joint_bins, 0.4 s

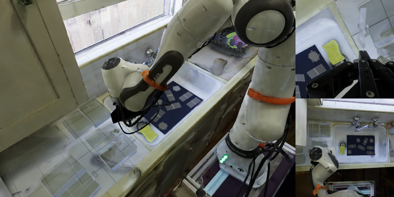R joints 25 10 9 -134 -8 137 67, 403 273 148, -6 -10 -99, 44 89 -12, 1. Camera -49 565 868, 51 -46 -73, -67 -74 0

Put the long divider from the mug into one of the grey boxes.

135 135 132 130 131 146 139 0
